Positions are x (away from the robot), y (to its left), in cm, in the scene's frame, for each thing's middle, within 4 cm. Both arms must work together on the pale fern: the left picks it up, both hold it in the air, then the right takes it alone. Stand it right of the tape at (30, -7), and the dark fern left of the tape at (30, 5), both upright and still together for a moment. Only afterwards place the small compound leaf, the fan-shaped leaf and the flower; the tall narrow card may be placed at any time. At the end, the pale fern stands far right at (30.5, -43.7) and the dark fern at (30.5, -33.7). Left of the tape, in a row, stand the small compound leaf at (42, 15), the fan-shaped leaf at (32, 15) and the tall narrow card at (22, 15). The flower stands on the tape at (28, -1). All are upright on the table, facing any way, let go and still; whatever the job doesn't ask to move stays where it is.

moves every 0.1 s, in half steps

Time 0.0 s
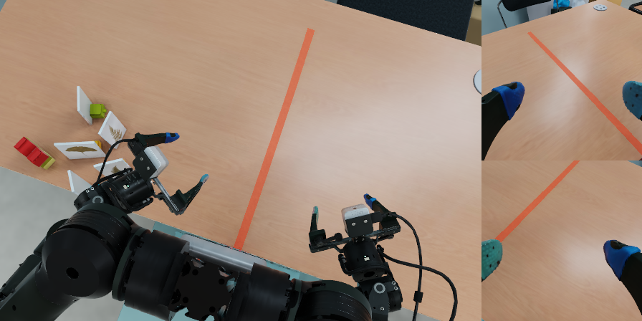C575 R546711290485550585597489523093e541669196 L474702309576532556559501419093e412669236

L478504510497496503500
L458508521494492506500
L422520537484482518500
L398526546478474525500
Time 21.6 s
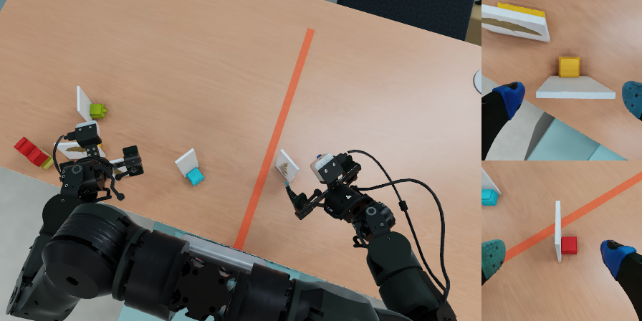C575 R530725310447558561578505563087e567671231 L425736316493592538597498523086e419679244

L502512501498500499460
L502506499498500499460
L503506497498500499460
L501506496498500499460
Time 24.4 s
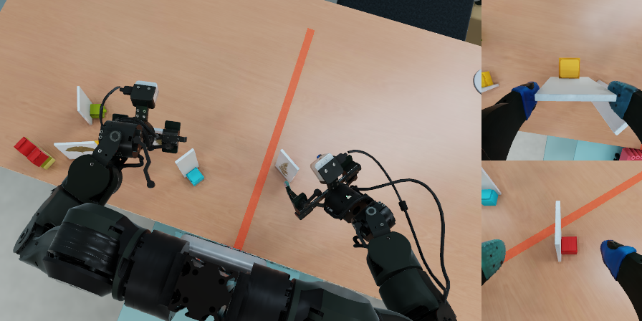C575 R530725310447558561578505563087e567671231 L456718330511591539598498479064e419682267

L636514527500558500490
L641522511498556501490
L639534484496554501490e560514556
L635540470496550501490e560512543
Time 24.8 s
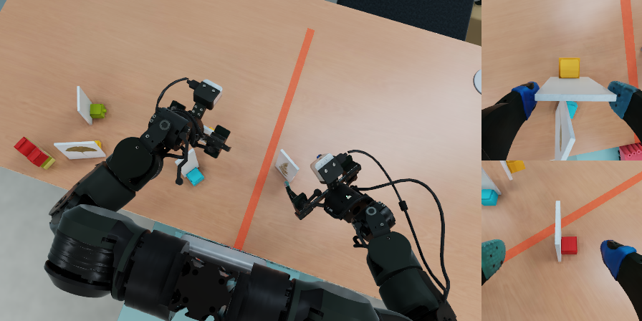C575 R530725310447558561578505563087e567671231 L483723330524592531583497445064e429686279

L607552464498540501490
L587558468499530502490
L549558477499516502490
L531550487500508500490
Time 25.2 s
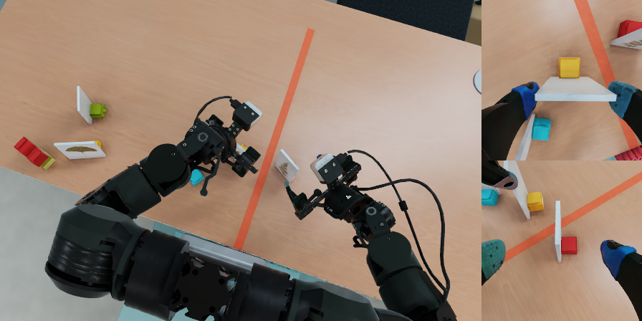C575 R530725310447558561578505563087e567671231 L497733324529592526573497431064e438688280

L512536495
L507530492
L506518495
L505510497
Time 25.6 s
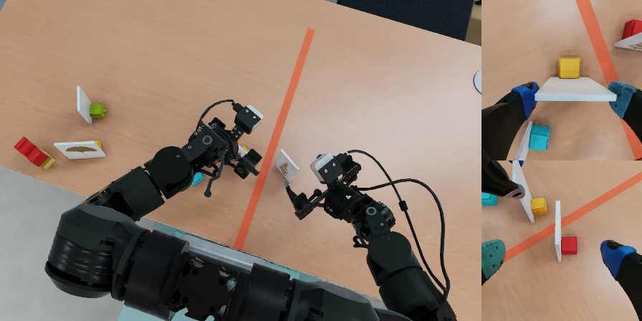C575 R530725310447558561578505563087e567671231 L498736324529592527572498431064e439689280

L503508497
L501508496
L502508494
L501508496
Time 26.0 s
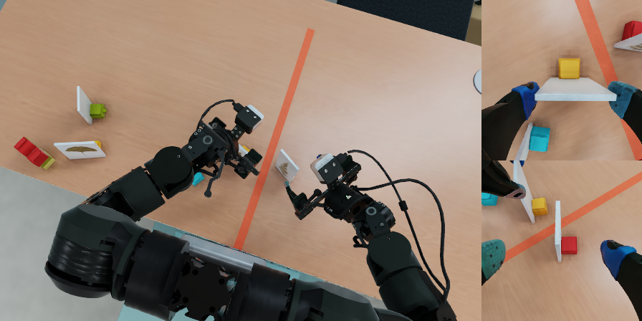C575 R530725310447558561578505563087e567671231 L498736325529592527572498431064e439689280

L501508496
L500506494
L498506493
L498506493
L500506494
L500506494
L497506495
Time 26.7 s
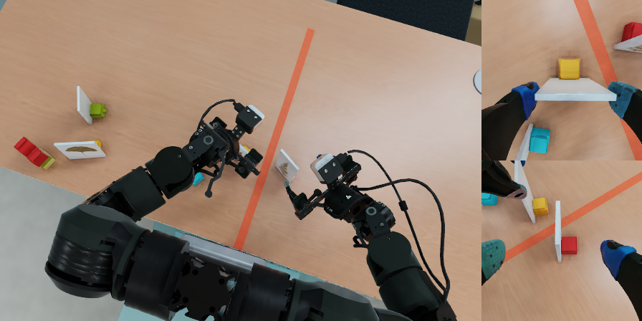C575 R530725310447558561578505563087e567671231 L498736325529592528572498431064e439689280

L497506495498500501529
L497504495498502501529
L492482491498502501525
L491452495500500500506
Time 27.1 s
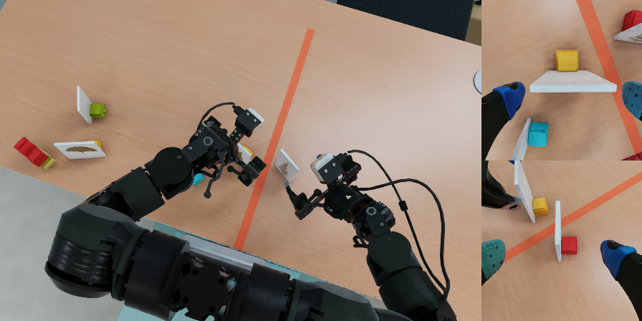C575 R530725310447558561578505563087e567671231 L497736322527593524571497430092e438689280

L470422503505494497500
L450406512507488496500
L416422537509478497500
L398444553508474494500
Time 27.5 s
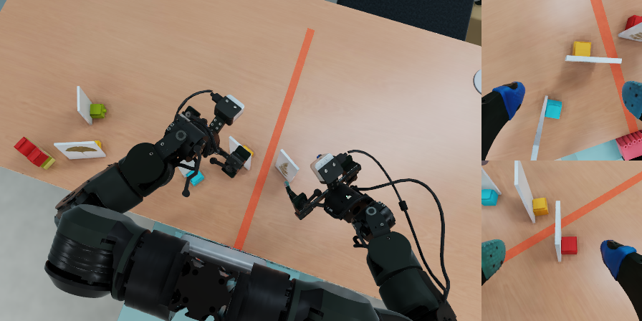C575 R530725310447558561578505563087e567671231 L485723325526592528578497437092e429685279

L376474565509466497500
L370488569511462497500
L366500562511460499500e444468477
L359506559512456502500e453470475
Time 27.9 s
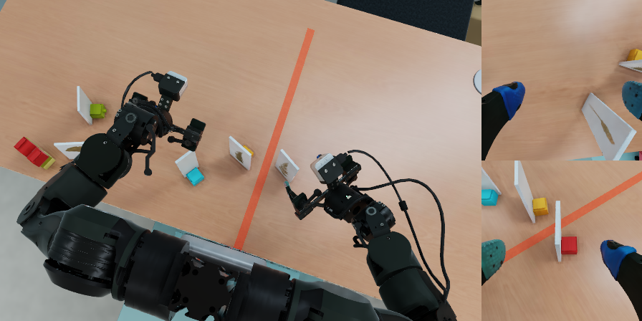C575 R530725310447558561578505563087e567671231 L460722337519590539591498459092e417680275

L357510551512456502500
L355512544513456500500
L352516532512458502500
L350518525514458502500
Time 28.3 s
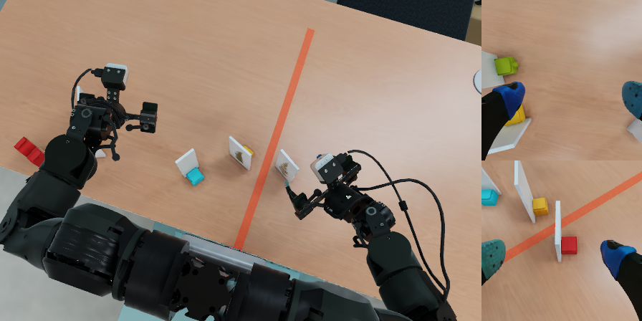C575 R530725310447558561578505563087e567671231 L433726345506586550599500487092e412676269

L353518522511464503500
L354518520510466503500
L380510522508476502500
L409504518506482502500
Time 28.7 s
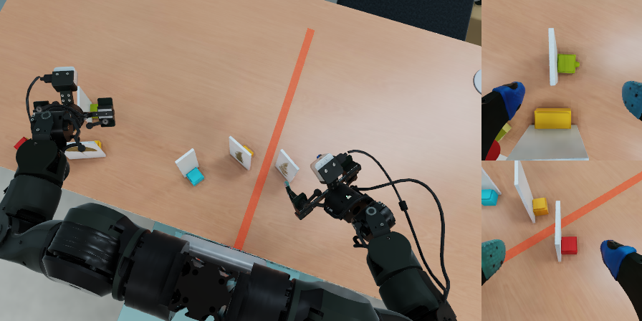C575 R530725310447558561578505563087e567671231 L408731347495585553600502507092e410675268

L455494518506492500500
L483488516506496500500
L498488512
L500486513
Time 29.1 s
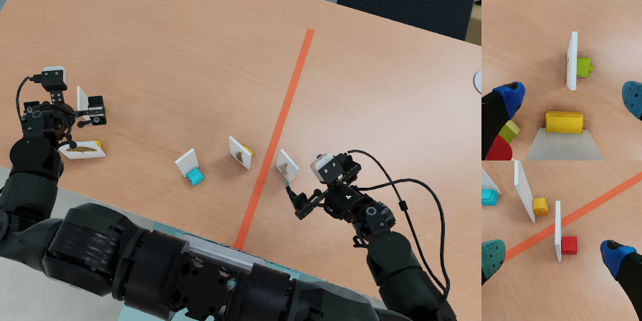C575 R530725310447558561578505563087e567671231 L404732348493584553600502509092e410675269

L500488513
L500488513
L500490508
L499494504
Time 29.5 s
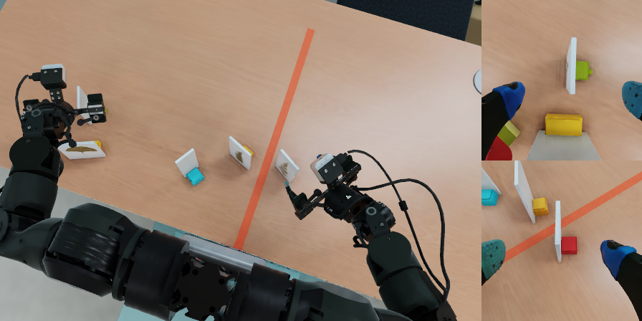C575 R530725310447558561578505563087e567671231 L404731349493583555600502510092e410675269

L499496504
L499498502
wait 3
R496510507 L501514511
R490518514 L501530519500502500500
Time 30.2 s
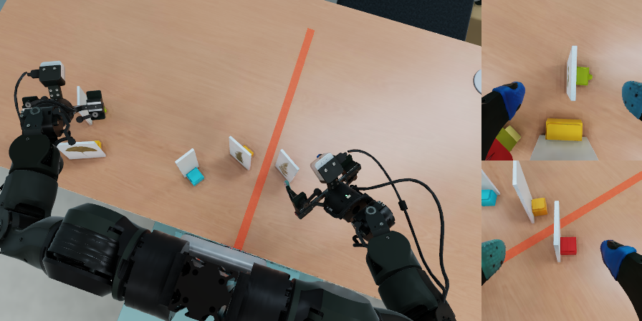C575 R530726311447558562578505562087e566672232 L403730351493582557600502509092e411675271

R479534527500498500480 L501546519498502499476
R472546536500498500480 L502556515496502499476
R473544534500500500468 L500544513496502499466
R477538528500500500479 L500534508498500499478
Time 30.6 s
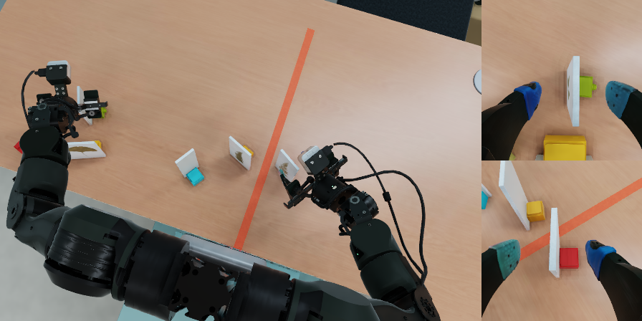C575 R525734316447558562578504563054e561678238 L403738355494582557600502508055e415677277

R488522517500500500460 L499520502498500501460
R496508507500500500460 L506514495496500499460
R502502501500500500463 L506508495498500499463
R502500501500500500482 L504508495498500499482
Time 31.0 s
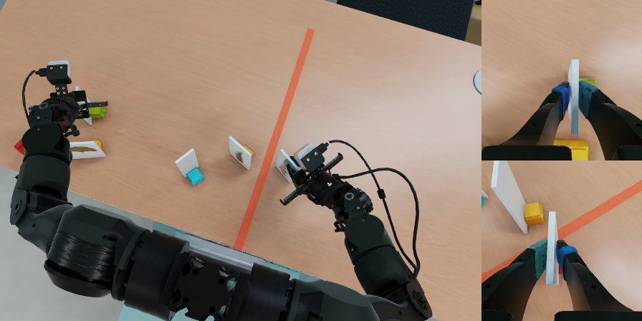C575 R523735318447558562578505563005e560679240 L403739356494582557600502508005e416677279

R502500501501500498496 L504510495
L504508495
L504508493
R500488500 L504496495
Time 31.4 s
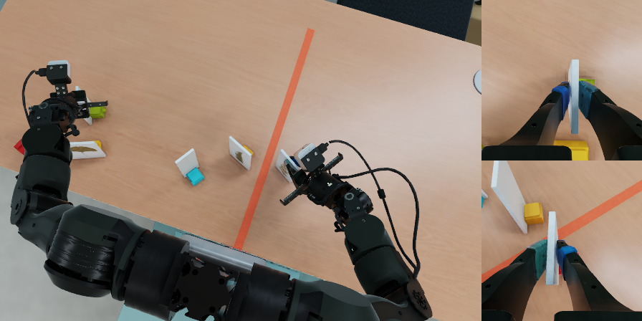C575 R524735318447558561577504563005e560679240 L403739356494582557600502508005e416677278

R500476500 L506482495
R498456501 L502462494
R498444501 L496442501
R499462502 L491452508
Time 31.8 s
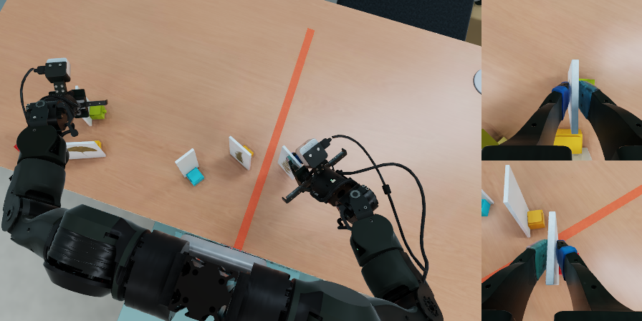C575 R524728318447558562577503563005e563677238 L404733355494583555600502508005e414676276

R496484501 L494476506
L496494501
L496494501
L495494503
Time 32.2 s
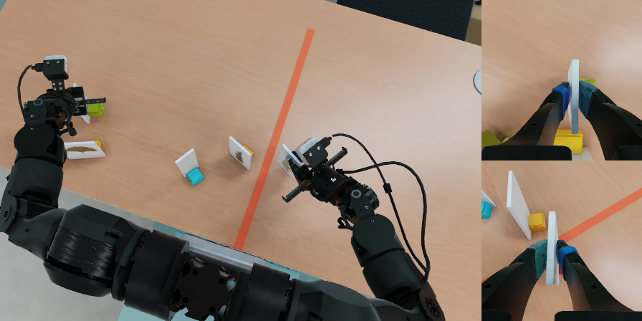C575 R524727318447558562577503564005e563676238 L404732355494583555600502507005e413676276

L495494503
L497494503
L498494501
L498496501
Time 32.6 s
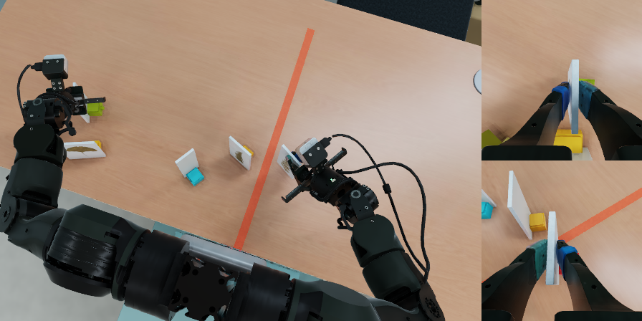C575 R524727318447558562577503563005e563676238 L404732355494583556600502508005e413675276

hold
hold
hold
R513480500 L510480503
R524460497500502500495 L519460506
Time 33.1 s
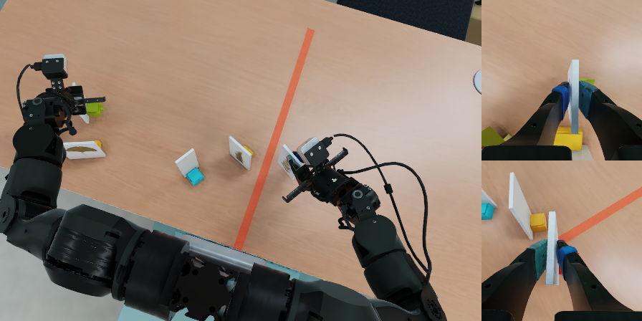C575 R525724318447558562578504563005e564675237 L404730355494583555600502508005e413675276

R569458492500514500495 L563450519502504501496
R604464488502524501495 L599458526502508501496
R634486480501536498495 L635478531502514499496
R639496477501540498495 L647492532503514497496
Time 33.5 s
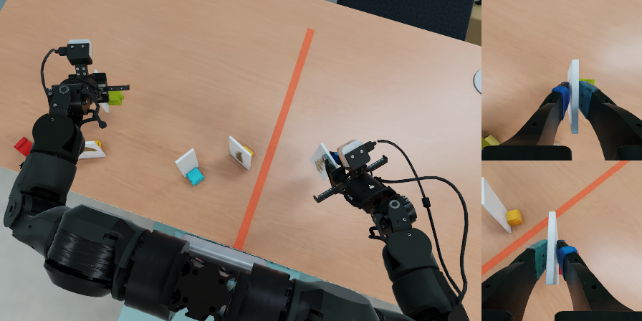C575 R545718315459557571588505548005e570667230 L422723359494583555600504505005e416677278

R640510472499546498495 L651504527501514496496
R645514471499550498495 L649508525501516496496
R643518464498552499495 L647514518501516498496
R644520460499556498495 L646518513501514498496
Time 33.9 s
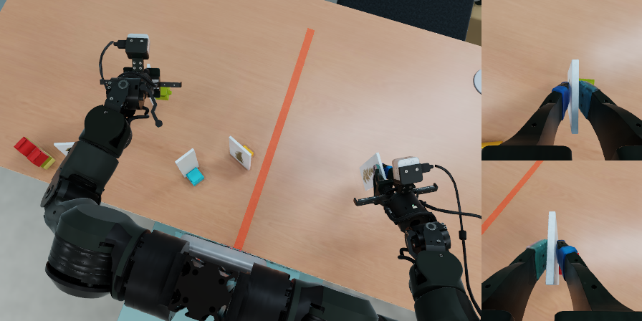C575 R573720310485557581599505514005e571663224 L450725363501582557600503495005e428682285

R642522453499556498495 L643528506499512498496
R637522450498554499495e491508483 L641532503499510498496
R635526441499550498495e486516490 L620540503500508500496
R632532438498548499495 L599544503500506500496
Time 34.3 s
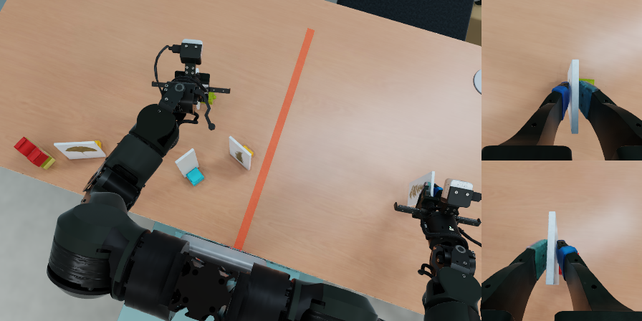C575 R600725300515558580597505478005e570664222 L475732364505583556599501489005e443685290

R605544444498534499495 L558544501
R579548459500524500495 L535538500
R544538480501512498495 L516528501
R522532488 L510522501
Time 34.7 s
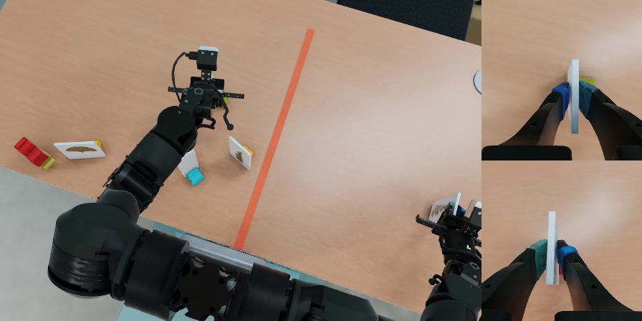C575 R613733292527558577593504464005e567669226 L480739365504582557599502489005e450685291

R509520499 L509512499
R506514500 L506510495
R504506501 L505510491
R500504500 L505510491
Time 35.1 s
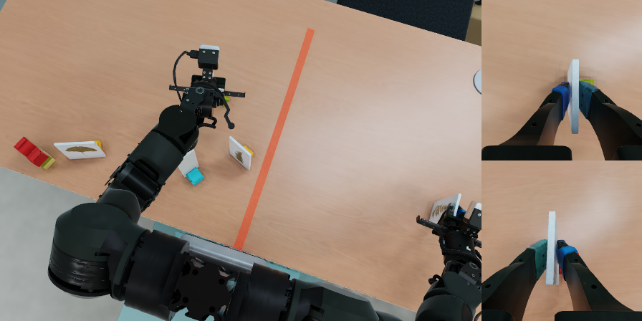C575 R614735292527558577593504464005e567671229 L481739365504582558599502489005e451685291

R498504499 L505510491
R496504499 L505510491
R496504499 L502508492
R496504499 L503508490
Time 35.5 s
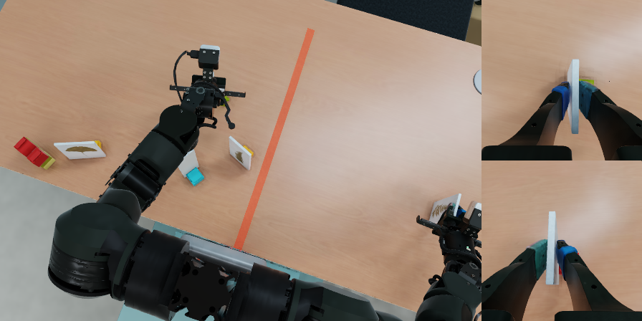C575 R614735292527558577593504464005e567671229 L481739365504581558599502489005e451685291

R498502501 L503508490
L502508492
L502508492
L502508492
L502508492
L502508492
L500508492
L500508492
R500500500499500502530 L500506492496502499530
R500500500499500502530 L502506492496502499530
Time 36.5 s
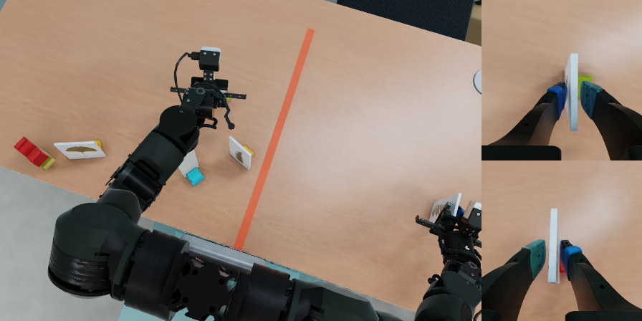C575 R613736292526558577593505464021e567671229 L481741363505584555599501488021e451685291

R504478501502500501522 L497480497501500502522
R508456502 L500444508508500500500
R505428518501492498500 L487410502509496499500
R497414530498484499500 L469392493504492501500
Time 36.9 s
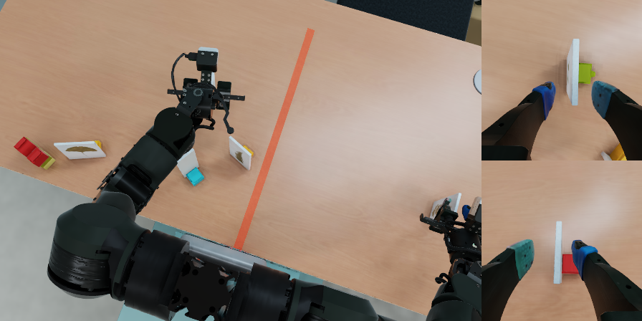C575 R613728294523560577595505468033e569667225 L479733360503586552600502491034e446686289

R472434550501480498500 L435404487504488501500
R448464560501478498500 L411424483502486499500e440504469
R404494563497470503500 L374460474496476499500e441508455
R381498562499464502500 L359476474497472497500
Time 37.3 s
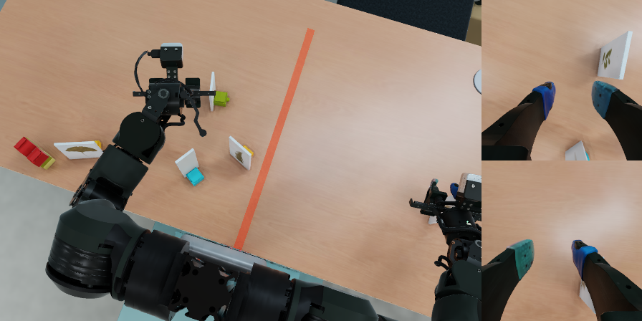C575 R601723304510562578599504484033e571663225 L460723354497588548600501503034e434686284

R365496553498458501505 L351482475494468498512
R357496542496454501505 L349484475492466500512
R357492536496452501516 L354484472494462498524e457490464
R356492534496452501514 L351488467494458498518e465492464
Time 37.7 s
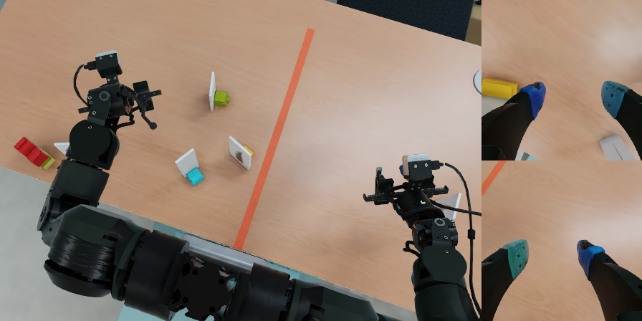C575 R573724311487566574599504515047e570665226 L432724347489592537596500528057e423684276

R358492528496452499523e487528517 L356494458493454496526
R356492525496452499517e482534524 L355496454492450498517
R355494523498456501523 L359506442490450497519
R358494521496456499515 L362512437493450496510
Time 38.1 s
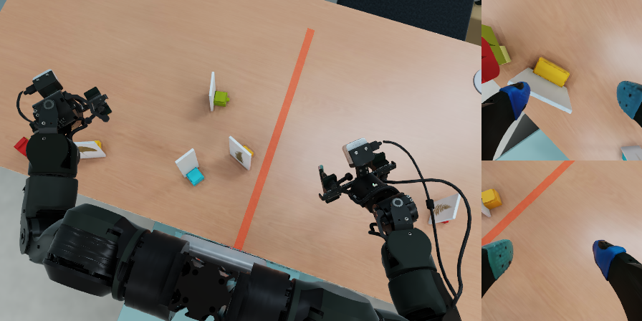C575 R545725315466570563589504545076e567672232 L405726336483595524582500557084e418681269

R355498516496458499515 L363514433495454496506
R357498517499460498508 L365514436497458497500
R359502518499466498500 L387506453499470498500
R361502518499468498500 L409500468500482500500
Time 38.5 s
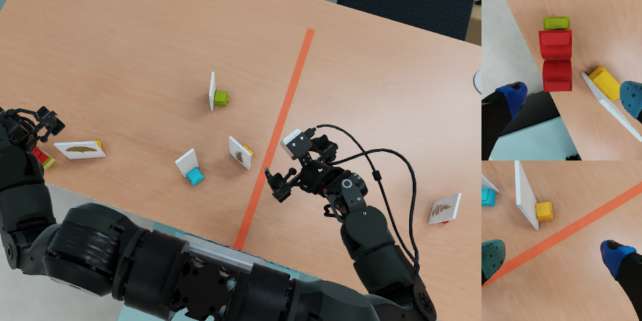C575 R516726318452572550574504567087e560679241 L383731323482597515565500576087e414679266

R390502519498478499500 L450494491503492503500
R421502518499486498500 L476490503503496503500
R469504512499494498500 L492488512
R492500506 L494486513505500504500
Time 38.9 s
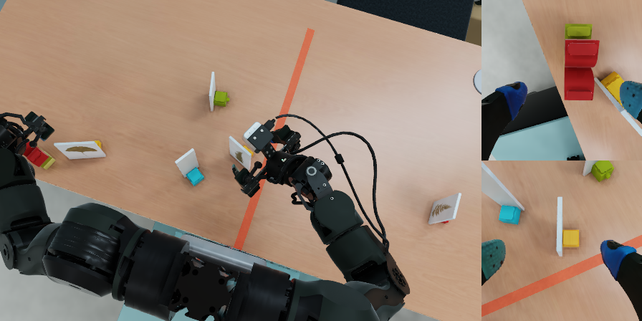C575 R502727320448573544568504574087e553683249 L379731321482598513563501578087e413678266

R507500504e495504496 L493484515505502504500
R505498504 L493486515505502504500
R503498503 L494488513
L497492510
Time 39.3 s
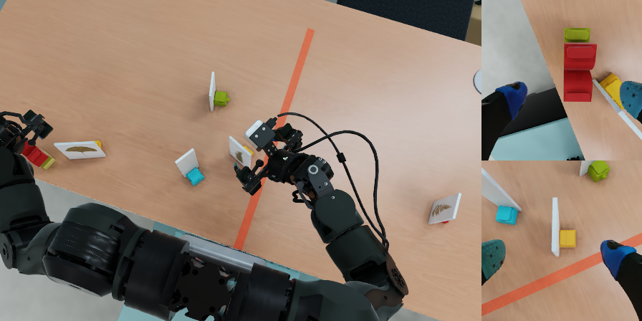C575 R502726321448573545568503573087e553683249 L378730321481597514563501578087e413678266

L498494506
L499496504
hold
hold
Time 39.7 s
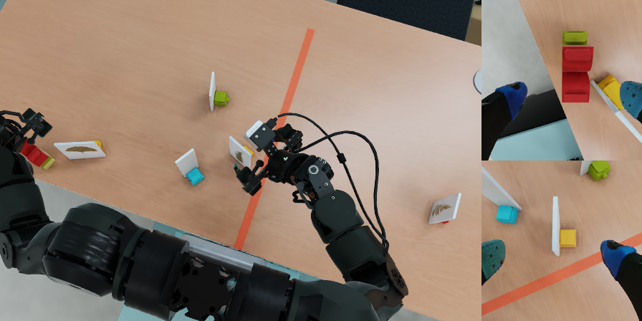C575 R502726321448573545568504573087e552683249 L378730322481597515563500577087e413678266

hold
hold
R491514508 L501516502
R481530513 L503532505
R473540519500500500480 L506550502498500499481
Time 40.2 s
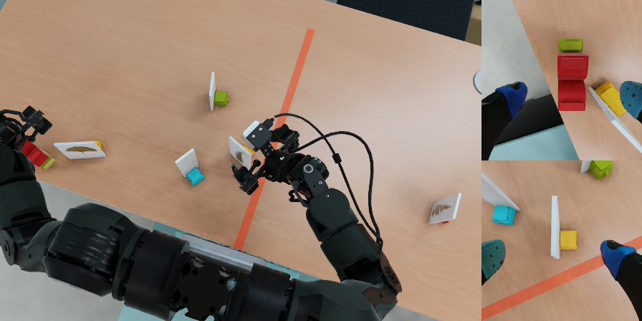C575 R500730322449573544568504573083e550684250 L377732324479596517564500577084e414678268

R471544520500500500480 L507564498497500497481
R477536520500500500469 L507556496497498497488
R485528514500500500479 L504544493
R493512510502500501460 L504526495497500497460
